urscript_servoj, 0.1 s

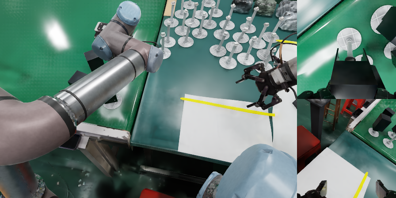R joints 51 -99 110 -78 -59 19, 419 -298 248, 6 60 -80, 89 33 31, 87. L joints 59 -71 89 -117 -62 -72, 686 199 210, 35 35 -87, -69 72 0, 63. Camera 9 8 880, 53 4 -85, 2 -100 -4
servoj([0.8882, -1.7232, 1.9159, -1.3553, -1.0350, 0.3386]) # right
rq_move(1) # right
servoj([1.0355, -1.2373, 1.5620, -2.0354, -1.0777, -1.2577]) # left
rq_move(71) # left

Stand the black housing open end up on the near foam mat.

servoj([0.8686, -1.6642, 1.9524, -1.3367, -0.9557, 0.4294]) # right
servoj([1.0368, -1.2587, 1.5221, -1.9764, -1.0794, -1.2570]) # left
rq_move(186) # left
